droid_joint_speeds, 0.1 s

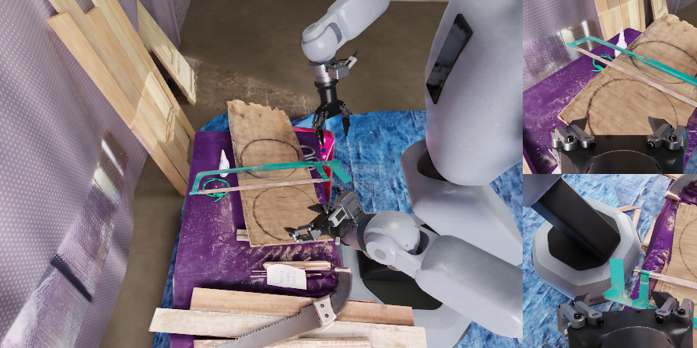R joints -43 17 -22 113 -2 5 -69, 211 -221 152, -24 41 -88, 84 54 2, 89. L joints 83 -50 -7 -122 -17 35 7, 335 67 159, 53 -52 -67, -70 -71 0, 90. Camera 406 527 938, 3 -61 -79, -100 -4 0

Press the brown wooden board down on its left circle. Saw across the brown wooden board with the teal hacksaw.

[0.01, -0.01, 0.01, 0.00, 0.03, 0.01, -0.01, 0.00, 0.03, 0.03, -0.03, -0.07, -0.02, 0.03, 0.00, 0.00]
